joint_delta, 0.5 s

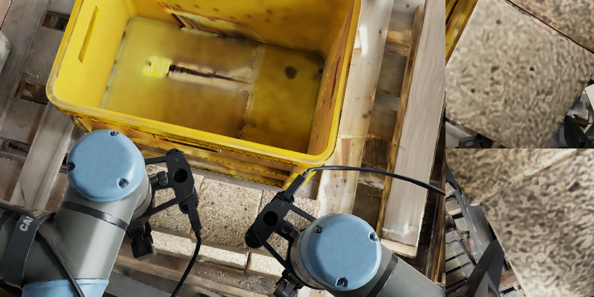R joints -23 -53 -120 -97 87 1, 227 -120 302, 7 1 -100, 91 -41 6, 88. L joints -93 -54 -117 -101 91 54, 222 139 312, -4 0 -100, -84 -54 3, 72. Camera 129 -19 1151, 27 7 -96, 25 -97 0

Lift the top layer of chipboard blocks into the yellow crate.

R393366619524503392500 L561403600499498565501
